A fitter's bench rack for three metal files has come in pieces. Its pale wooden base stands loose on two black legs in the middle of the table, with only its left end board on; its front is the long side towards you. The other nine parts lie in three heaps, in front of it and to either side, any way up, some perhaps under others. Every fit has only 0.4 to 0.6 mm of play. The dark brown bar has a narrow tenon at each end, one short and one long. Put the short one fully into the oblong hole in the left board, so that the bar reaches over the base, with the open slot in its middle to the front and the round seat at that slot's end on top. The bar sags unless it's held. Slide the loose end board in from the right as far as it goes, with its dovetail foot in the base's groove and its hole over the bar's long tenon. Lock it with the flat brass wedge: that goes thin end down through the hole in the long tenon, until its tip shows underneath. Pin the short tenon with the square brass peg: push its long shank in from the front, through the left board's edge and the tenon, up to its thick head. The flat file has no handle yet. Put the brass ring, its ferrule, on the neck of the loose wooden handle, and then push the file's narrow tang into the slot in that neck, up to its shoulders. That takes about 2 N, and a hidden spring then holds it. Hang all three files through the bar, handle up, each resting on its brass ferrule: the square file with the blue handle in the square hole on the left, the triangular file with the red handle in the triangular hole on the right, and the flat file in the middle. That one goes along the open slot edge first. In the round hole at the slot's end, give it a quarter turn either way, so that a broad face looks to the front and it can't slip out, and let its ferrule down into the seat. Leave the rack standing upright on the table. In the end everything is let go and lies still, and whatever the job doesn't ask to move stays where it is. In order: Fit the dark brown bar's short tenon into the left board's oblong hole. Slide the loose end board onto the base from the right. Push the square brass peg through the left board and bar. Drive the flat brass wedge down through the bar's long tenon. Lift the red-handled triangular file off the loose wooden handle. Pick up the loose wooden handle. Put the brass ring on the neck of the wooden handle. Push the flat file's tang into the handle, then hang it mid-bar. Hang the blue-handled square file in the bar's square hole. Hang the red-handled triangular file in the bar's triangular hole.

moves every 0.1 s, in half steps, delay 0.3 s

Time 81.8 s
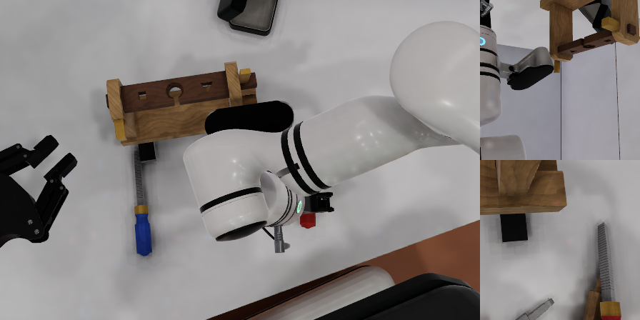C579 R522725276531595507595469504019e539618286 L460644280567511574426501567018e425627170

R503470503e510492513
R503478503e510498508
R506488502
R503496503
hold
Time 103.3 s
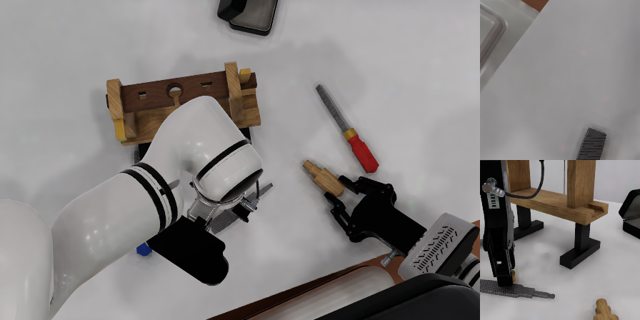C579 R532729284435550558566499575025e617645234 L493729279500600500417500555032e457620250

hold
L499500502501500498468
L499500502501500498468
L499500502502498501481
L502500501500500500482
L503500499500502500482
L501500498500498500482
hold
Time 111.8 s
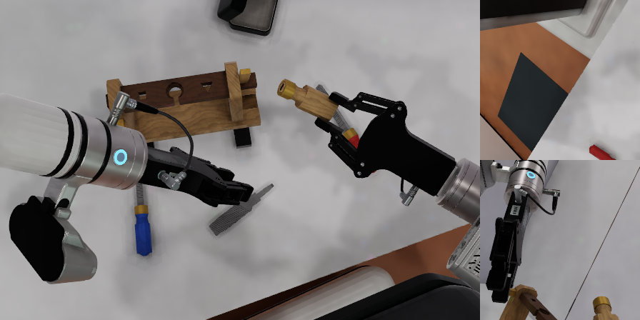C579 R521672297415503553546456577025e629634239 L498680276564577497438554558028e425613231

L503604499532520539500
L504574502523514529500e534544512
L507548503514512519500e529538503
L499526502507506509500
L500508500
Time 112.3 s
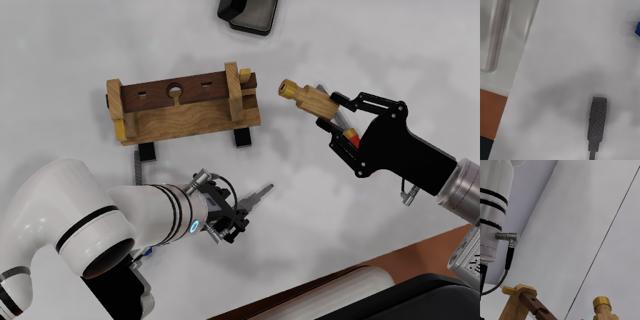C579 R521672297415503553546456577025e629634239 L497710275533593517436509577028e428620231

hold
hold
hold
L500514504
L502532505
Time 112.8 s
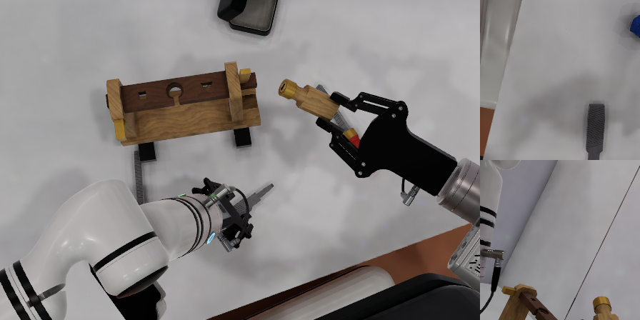C579 R521672297415503553546456577025e629634239 L498715275528594520439501580028e431625231

L507552505
L510562506
L509552504
L507538503
L506522502
L504512502
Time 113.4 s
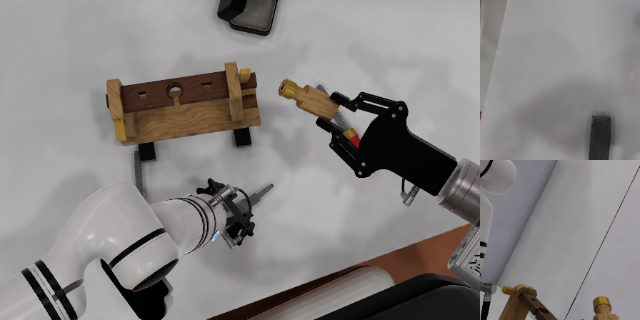C579 R521672297415503553546456577025e629634239 L499727277528594520439501579028e435630230

L501506503
hold
hold
hold
hold
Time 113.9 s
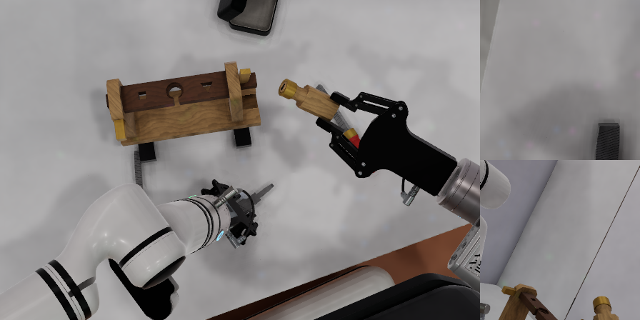C579 R521672297415503553546456577025e629634239 L499730277528594520439501579028e437632230

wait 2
L500500500500498500472
L501500498500498500472
L500500500500500500481
L500500500500500500481
L500500500500500500481
hold
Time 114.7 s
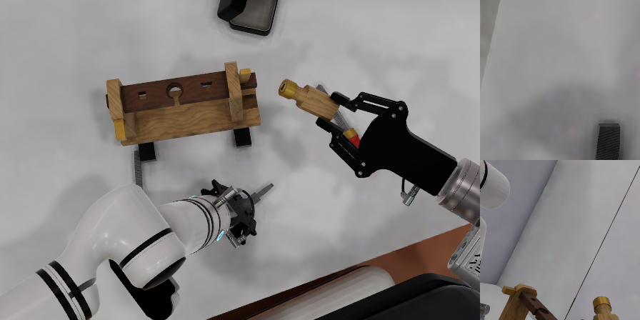C579 R521672297415503553546456577025e629634239 L500730277528594520439501579020e437632230

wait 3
L500494500
L500486500
L499472502
L499464502
L499470502
L497478501
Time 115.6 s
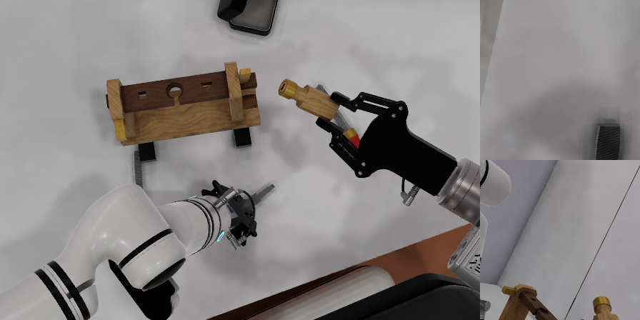C579 R521672297415503553546456577025e629634239 L500727277528594520439501579020e436631230

L499488502
L499496502
hold
hold
L500494500
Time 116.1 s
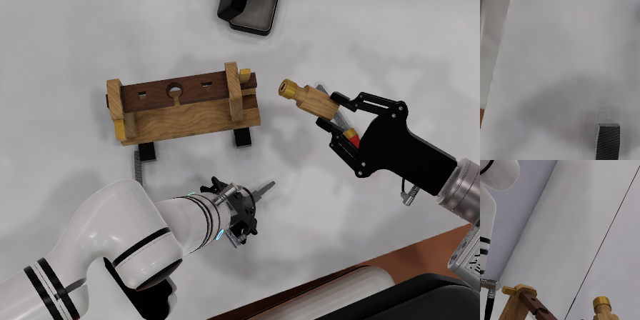C579 R521672297415503553546456577025e629634239 L500723277528594520439501579020e435629231

L500486500
L498468510503504503490
L493454517506510507490
L489434532513524512490
L484420545517534518490
L482404560521542522490
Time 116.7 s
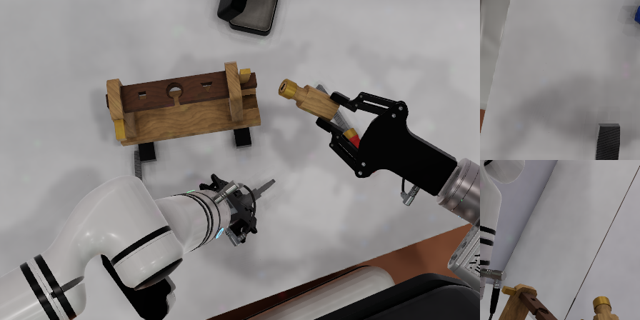C579 R521672297415503553546456577025e629634239 L499718278527594521441499581020e434626233

L483396562524550525490
L486392561525552528490
L489390558524552527490
L493390553524552527490
L495390550524550527490
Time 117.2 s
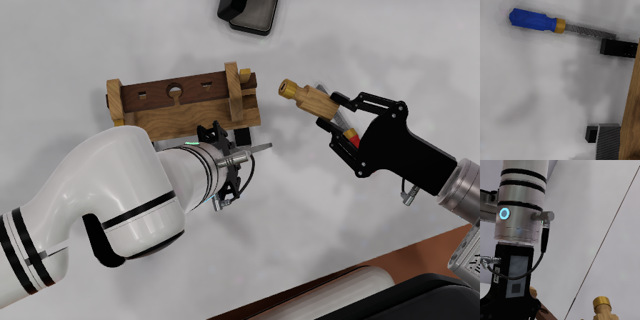C579 R521672297415503553546456577025e629634239 L495693292517594530483473595020e434606243

L501398539520548525490
L505404536518544525490
L507428525514532519490e513464505
L508450516512522513490e511478505
L507478505505512509490
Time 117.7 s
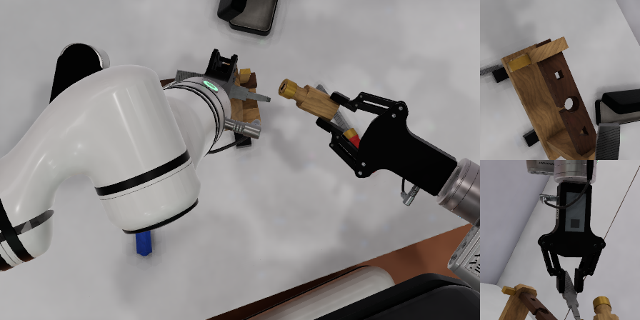C579 R521672297415503553546456577025e629634239 L495666303512591541535458583019e437588247

L510490502503504503490
L504498500
hold
hold
hold
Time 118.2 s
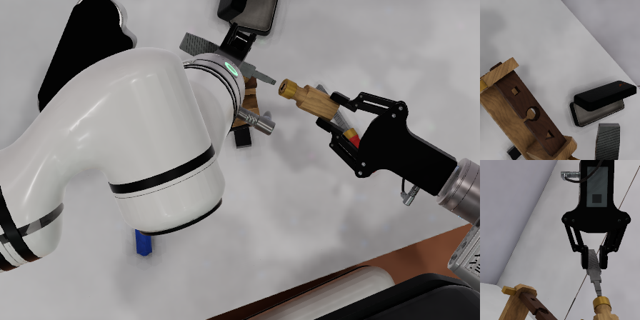C579 R521672297415503553546456577025e629634239 L497659305510589544546456577019e439583248

L502502501
L504504500501502498490
L507504499
L507504499
L509504499
L509502499
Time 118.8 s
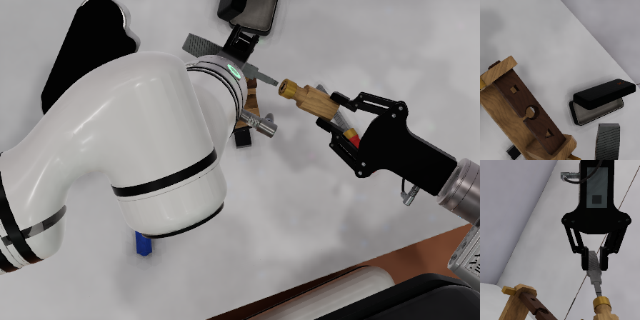C579 R521672297415503553546456577025e629634239 L497660305511589545547456577019e440583248

L507502499
L507502499
L510504497
L514504497
L512502496
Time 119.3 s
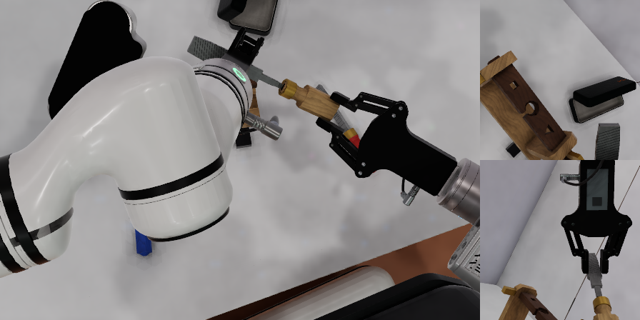C579 R521672297415503553546456577025e629634239 L498661305511589545546456577019e440584248

L516504493
L520506493
L525506493
R498494499 L500500500500500500490
R496492498 L500500500
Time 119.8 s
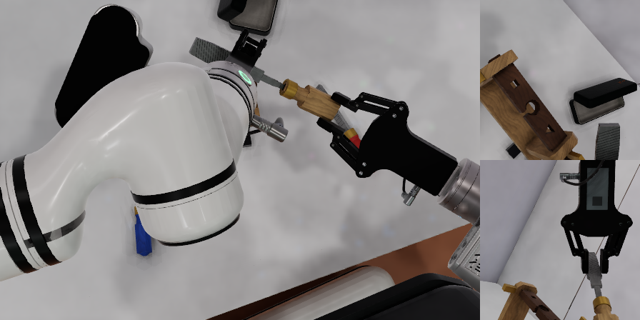C579 R522673297415504553546456577025e629634239 L499662305509589546546456577019e441584249

R496494498
L505502498
L505502498
L505500498
L503496497
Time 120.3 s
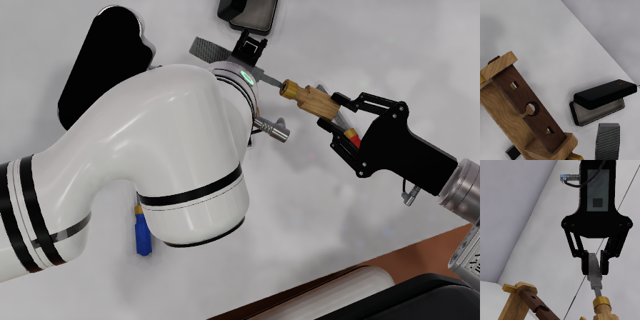C579 R522673297415503553546456577025e629634239 L499662305508588546546456577019e442584249

L503494497500502496490
L501494498500504496490
L503496497
L505498498
L505500498
L508500497
L508500497
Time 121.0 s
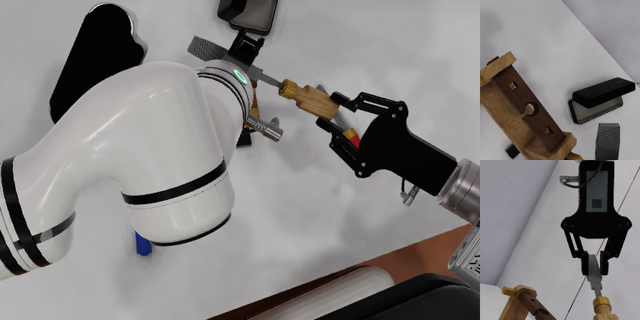C579 R521672297415502553546456577025e629634239 L498661305510588546547455576019e440584248

L507500499
L508500497
L508500497
L508500497
L509500495
L510500496
L510502496
L510502496
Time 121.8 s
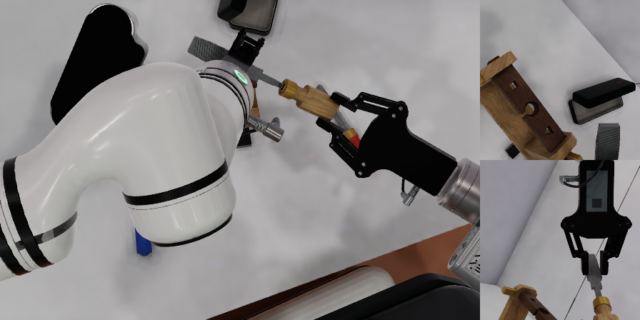C579 R521672297415503553546456577025e629634239 L498661305510588546546455576019e440584248

L510500496
L515502495
L520506493
L523506492
L525506491
